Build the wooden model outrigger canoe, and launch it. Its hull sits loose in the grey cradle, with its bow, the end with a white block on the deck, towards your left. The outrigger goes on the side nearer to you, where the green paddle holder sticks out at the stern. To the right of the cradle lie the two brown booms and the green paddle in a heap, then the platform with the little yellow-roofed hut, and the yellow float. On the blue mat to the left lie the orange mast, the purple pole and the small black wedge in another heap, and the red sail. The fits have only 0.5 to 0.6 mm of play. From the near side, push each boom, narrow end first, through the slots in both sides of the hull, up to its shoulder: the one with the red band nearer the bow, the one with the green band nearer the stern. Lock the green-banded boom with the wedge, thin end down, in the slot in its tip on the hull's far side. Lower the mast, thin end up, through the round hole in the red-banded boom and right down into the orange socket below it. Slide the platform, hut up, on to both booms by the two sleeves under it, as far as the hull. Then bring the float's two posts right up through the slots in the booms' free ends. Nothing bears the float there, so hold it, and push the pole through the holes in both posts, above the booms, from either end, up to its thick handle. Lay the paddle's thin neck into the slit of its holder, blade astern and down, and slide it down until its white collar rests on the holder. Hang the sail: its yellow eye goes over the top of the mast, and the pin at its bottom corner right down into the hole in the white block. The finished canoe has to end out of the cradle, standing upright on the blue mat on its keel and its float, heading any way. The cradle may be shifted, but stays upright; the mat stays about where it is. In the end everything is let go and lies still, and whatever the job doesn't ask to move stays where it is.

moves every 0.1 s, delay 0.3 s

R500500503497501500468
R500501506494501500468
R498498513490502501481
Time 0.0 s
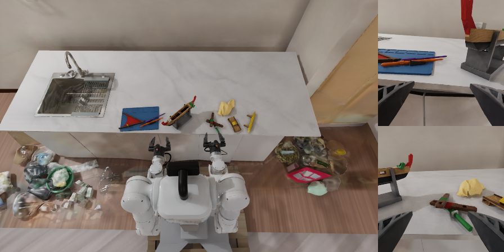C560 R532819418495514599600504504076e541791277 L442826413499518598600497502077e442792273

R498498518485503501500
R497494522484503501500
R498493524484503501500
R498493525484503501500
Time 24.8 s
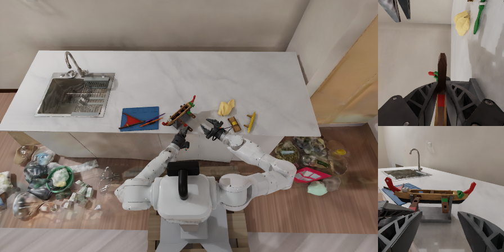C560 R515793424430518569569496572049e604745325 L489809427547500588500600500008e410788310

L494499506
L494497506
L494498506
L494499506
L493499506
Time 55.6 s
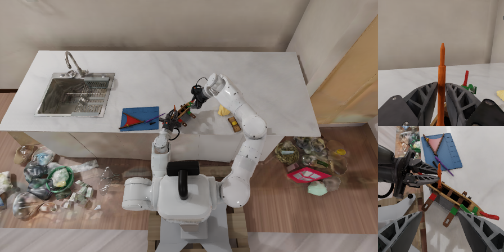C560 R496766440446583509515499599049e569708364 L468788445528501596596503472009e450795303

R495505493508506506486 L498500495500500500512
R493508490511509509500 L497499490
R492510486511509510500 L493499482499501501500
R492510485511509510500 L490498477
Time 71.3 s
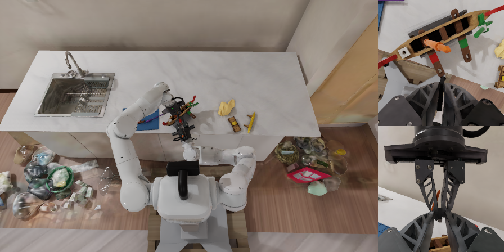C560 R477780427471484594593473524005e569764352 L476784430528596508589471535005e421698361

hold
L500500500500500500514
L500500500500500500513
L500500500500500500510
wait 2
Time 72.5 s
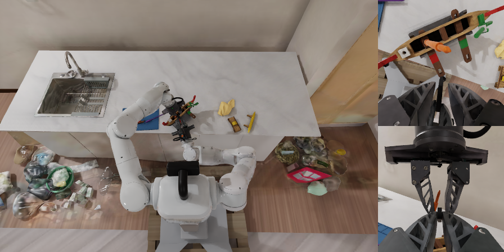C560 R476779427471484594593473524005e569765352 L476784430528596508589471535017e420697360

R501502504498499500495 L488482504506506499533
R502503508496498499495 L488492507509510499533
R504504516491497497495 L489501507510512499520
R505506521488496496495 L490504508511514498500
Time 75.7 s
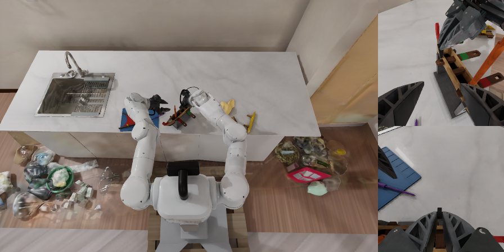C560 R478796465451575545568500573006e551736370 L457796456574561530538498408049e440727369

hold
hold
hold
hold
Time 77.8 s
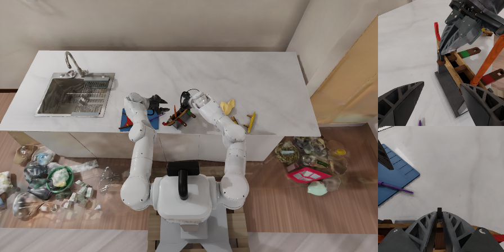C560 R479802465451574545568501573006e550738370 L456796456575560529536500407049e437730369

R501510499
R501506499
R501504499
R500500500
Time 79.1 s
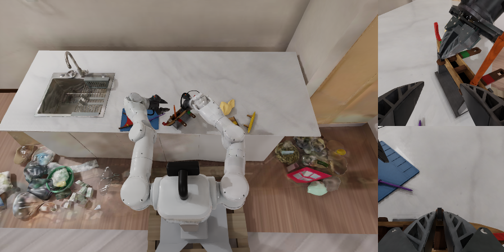C560 R479805465451575545568501573017e549740369 L456796456575560529536500407049e437730369

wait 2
R503496498
R506492495
R512483491500501500500
R517477487499502500500
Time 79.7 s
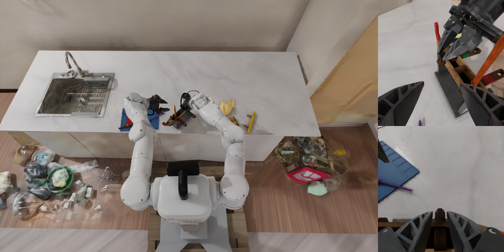C560 R479805465451575545568501573019e551739369 L456796456575560529536500407049e437730369

R522474487496507501525
R524475488494511500525
R525481489492513500514
R525487489491515500500
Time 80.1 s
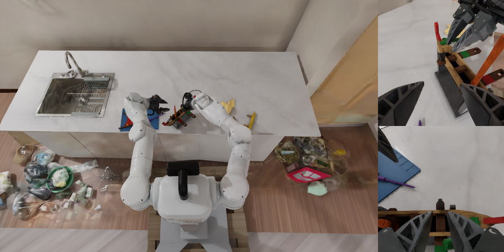C560 R485797460454576545572503569030e560738368 L456796456575560529536500407049e437730369

R526499491491516500500
R525507491491516500500e510497496
R527512491491517499500e510494497
R530510494493517497500
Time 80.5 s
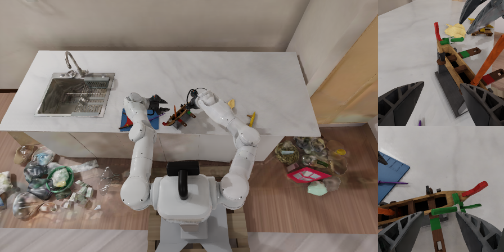C560 R496792457465582544585509551044e567737365 L456796456575560529536500407049e437730369

R527509494494517498500
R526511492494517499500
R527512492494517499500e508497497
R528512492494518499500e507495497
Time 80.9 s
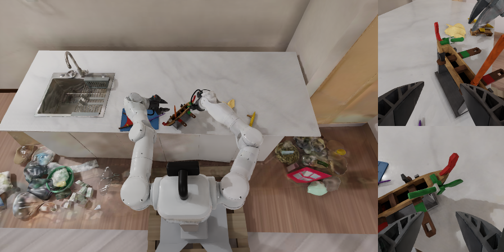C560 R507797454478588542596511527044e570737364 L456796456575560529536500407049e437730369

R529510493495518497500
R528509493496518498500
R526511492496518498500
R527513492496518498500
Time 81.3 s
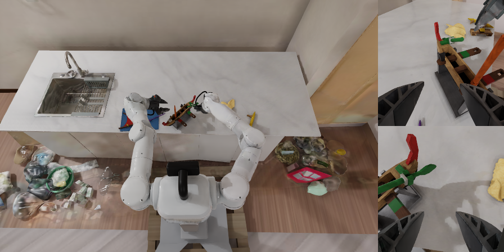C560 R518801451490592539599510500044e572737363 L456796456575560529536500407049e437730369

R526512492497518498500
R529512492497519498500
R528512492498519497500
R527512492498519497500
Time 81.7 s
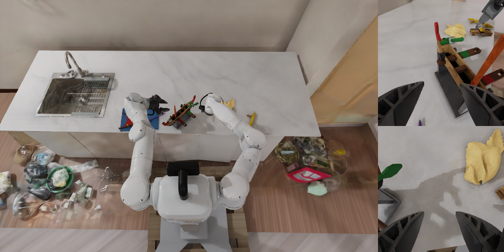C560 R529805448503593535596507474044e574738362 L456796456575560529536500407049e437730369

R526513491499518497500
R527513492499518497500
R528513492500519497500
R528512492500519496500
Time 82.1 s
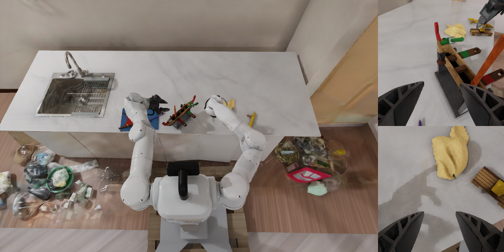C560 R540810446516594531586502448044e574740361 L456796456575560529536500407049e437730369

R528512491501518496500
R527512491502518496500e501499500
R527513491502518496500e500497501
R525509494502516495500
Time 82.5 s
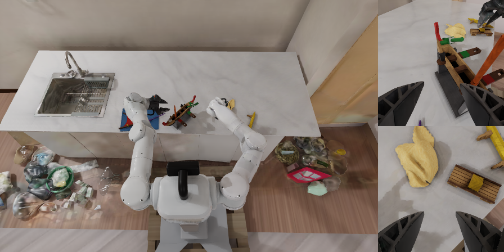C560 R551814443529592526569499427044e575742360 L456796456575560529536500407049e437730369

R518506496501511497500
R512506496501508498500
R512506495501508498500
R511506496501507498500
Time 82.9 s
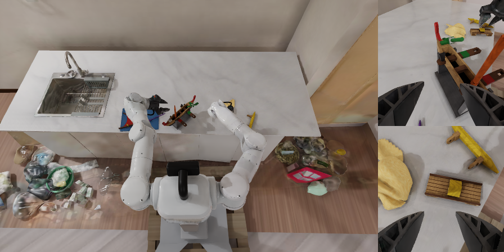C560 R561818441539590521551498414044e575742360 L456796456575560529536500407049e437730369

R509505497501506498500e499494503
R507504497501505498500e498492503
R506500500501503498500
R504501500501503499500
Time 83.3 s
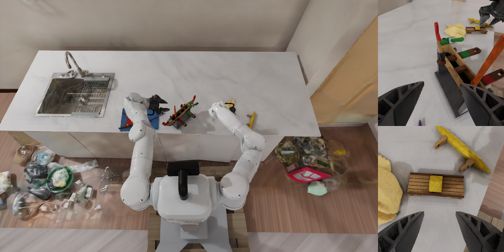C560 R565820439543588518542499409044e574742361 L456796456575560529536500407049e437730369

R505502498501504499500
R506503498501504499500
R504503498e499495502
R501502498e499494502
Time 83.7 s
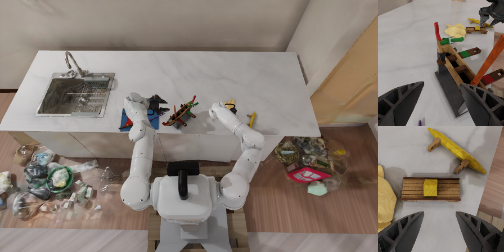C560 R567820439546587518537500407044e574741361 L456796456575560529536500407049e437730369

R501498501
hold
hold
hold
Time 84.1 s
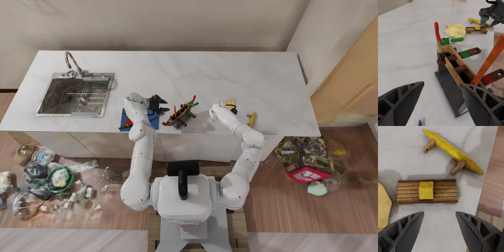C560 R569821439547587517535500406044e574740362 L456796456575560529536500407049e437730369

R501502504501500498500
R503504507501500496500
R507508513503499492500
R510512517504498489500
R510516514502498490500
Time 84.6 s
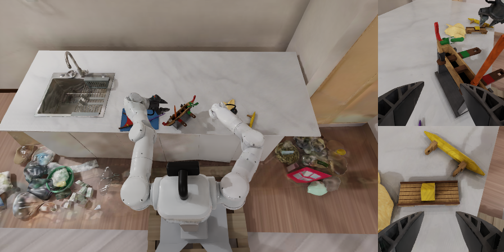C560 R569821440549585518535500406044e571741363 L456796456575560529536500407049e437730369

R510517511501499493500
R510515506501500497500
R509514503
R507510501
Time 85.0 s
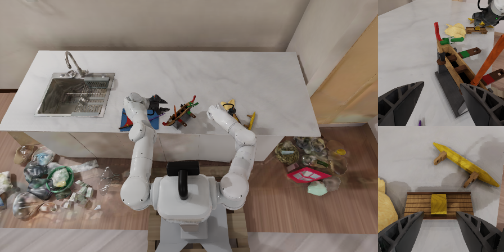C560 R573826447559577524537500407044e564744365 L456796456575560529536500407049e437730369

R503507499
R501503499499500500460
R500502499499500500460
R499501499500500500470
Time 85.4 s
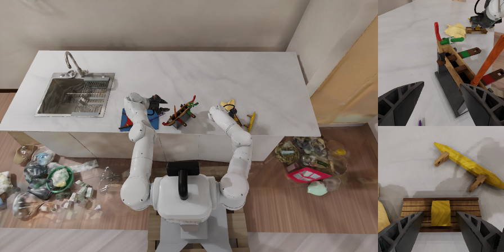C560 R576830448560576524537500407044e561746365 L456796456575560529536500407049e437730369

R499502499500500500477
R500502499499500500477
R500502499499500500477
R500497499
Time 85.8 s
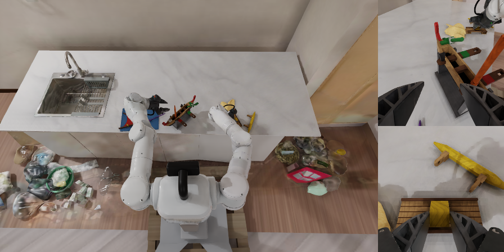C560 R576830448560576524537500407024e561747365 L456796456575560529536500407049e437730369

R500492499
R497485499499498501490
R495479501499496501490
R489482500497490503490
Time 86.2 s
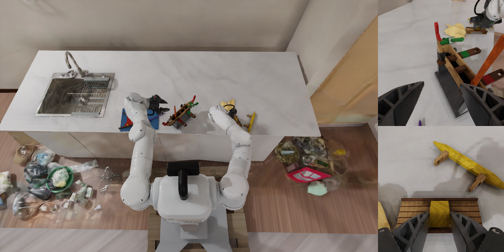C560 R576829447560577523537499407024e562746365 L456796456575560529536500407049e437730369

R483487498496486504490e520481497
R480490496495484504490e519482496
R480489498495483504490
R479491498496483504490
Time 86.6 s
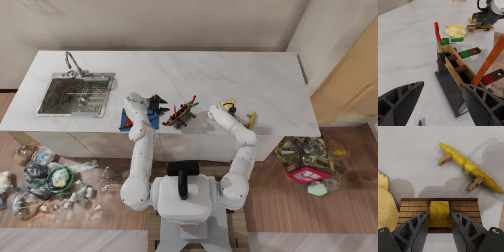C560 R571824446553581526549496413024e568741364 L456796456575560529536500407049e437730369

R478492497496483504490
R477492496496482504490
R478492496497482504490
R479492496498482504490
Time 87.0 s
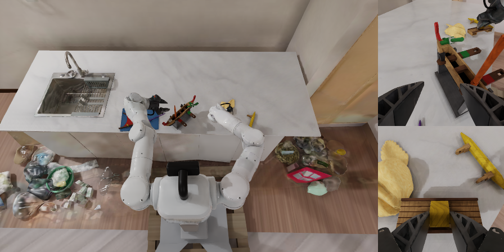C560 R561822444541586532569493428024e575736362 L456796456575560529536500407049e437730369

R479492496498482503490
R479492497499482503490
R478492497499482503490
R479493496500482503490
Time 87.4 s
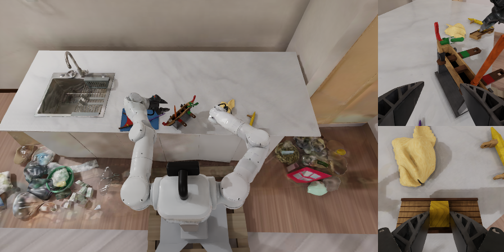C560 R552820441527589536586495449024e579733359 L456796456575560529536500407049e437730369

R478493496501482503490e509500493
R479493495501483502490e509501493
R478494495501483503490
R477494495501482502490
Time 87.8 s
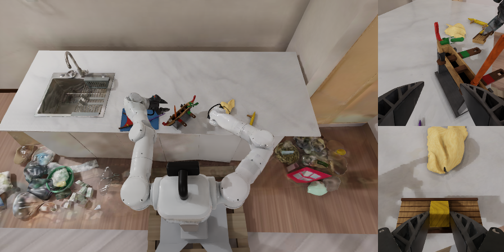C560 R542817439512590541596499474024e583731357 L456796456575560529536500407049e437730369

R479493496502482502490
R478493496503482502490
R479494495503482502490
R478494495504482502490
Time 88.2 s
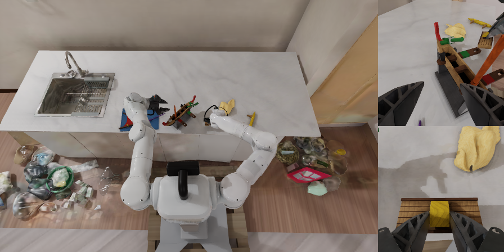C560 R532815437497590544600503500024e586731355 L456796456575560529536500407049e437730369

R479493495504483502490
R479493495505483501490
R478493496506483501490e504504496
R478494495506483501490e503505496
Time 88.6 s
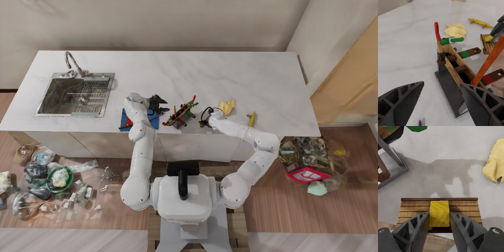C560 R522813434482587546596506526024e588730353 L456796456575560529536500407049e437730369

R478496494505483502490
R479496494506484502490
R483496495506487501490
R487496497505490501490
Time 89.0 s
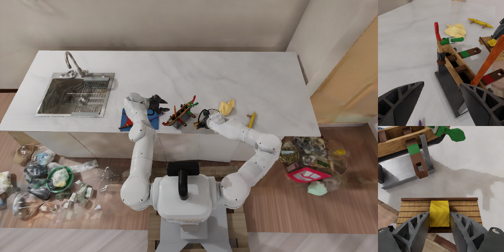C560 R512811432468582547586505550024e589731352 L456796456575560529536500407049e437730369

R490496499504492501490
R492497500504493500490
R492497500504494500490
R492497499503495500490
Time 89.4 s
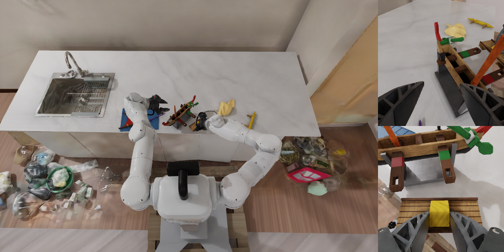C560 R506810430459578546577503564024e589731352 L456796456575560529536500407049e437730369

R493497499503495500490
R493497500503495501490
R493497500503495501490
R495498500502497500490
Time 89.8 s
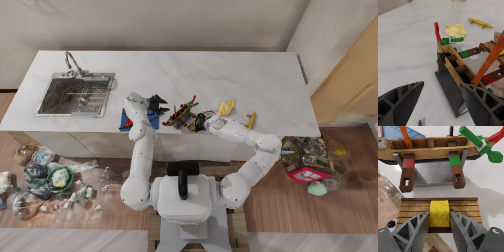C560 R503809429455576547572500570024e589731352 L456796456575560529536500407049e437730369

R498499501
R499499502
R500498502
R501498502
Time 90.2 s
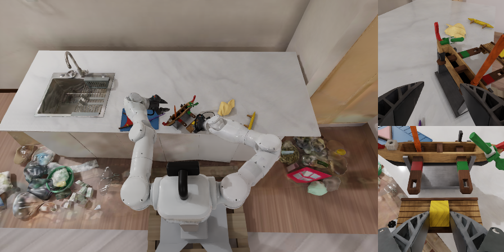C560 R501808429452575546569500573024e589731352 L456796456575560529536500407049e437730369

R501499502
hold
hold
hold
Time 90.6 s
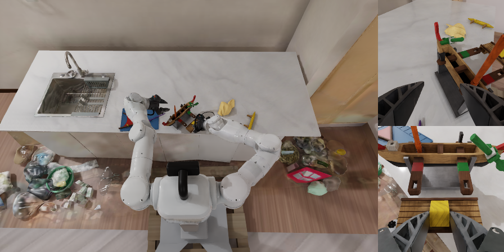C560 R501808429452574546569499573024e589731352 L456796456575560529536500407049e437730369

hold
R498499501
R497498502
R496498504
R495498505
R494499505
R496499504
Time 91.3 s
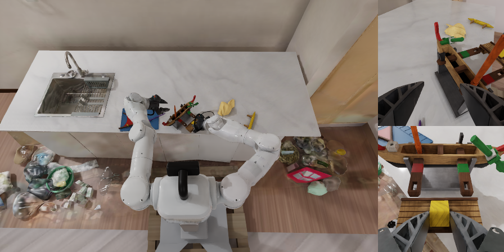C560 R500808430452574546568499573024e588731353 L456796456575560529536500407049e437730369

R496500504
R495500505
R494499505
R496500503
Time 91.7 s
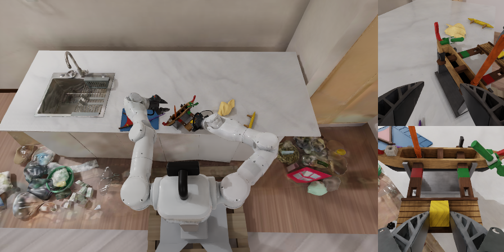C560 R498808431452574546569499573024e586731355 L456796456575560529536500407049e437730369

R496500503
R495500504
R494500505
R496500503
